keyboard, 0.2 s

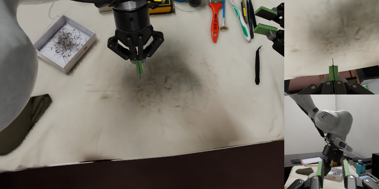R 257 595 421, -95 -28 16, 17 0 99, 35. L 11 748 392, 14 89 -44, 99 -12 7, 0. Camera 841, 2 92 39, 100 -2 0

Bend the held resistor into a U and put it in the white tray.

R> x1 L> d38 r28 w8 e3 l3 x1
